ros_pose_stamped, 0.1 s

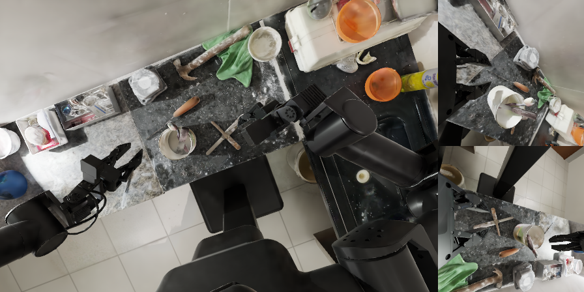R 240 -154 161, -10 48 -87, 98 20 0, 43. L 305 227 112, 37 -47 -80, -73 -68 7, 42. Camera 286 -99 880, -9 6 -99, -34 -94 -3
right_pose: {position: {x: 0.2399, y: -0.1536, z: 0.1615}, orientation: {x: -0.613, y: -0.747, z: -0.160, w: 0.198}}
right_gripper: {position: 0.0433}
left_pose: {position: {x: 0.3046, y: 0.2270, z: 0.1121}, orientation: {x: 0.874, y: -0.368, z: 0.277, w: 0.155}}
left_gripper: {position: 0.0418}

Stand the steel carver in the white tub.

right_pose: {position: {x: 0.2400, y: -0.1536, z: 0.1615}, orientation: {x: -0.614, y: -0.747, z: -0.160, w: 0.198}}
right_gripper: {position: 0.0438}
left_pose: {position: {x: 0.3060, y: 0.2564, z: 0.0771}, orientation: {x: 0.907, y: -0.362, z: 0.194, w: 0.093}}
left_gripper: {position: 0.0414}
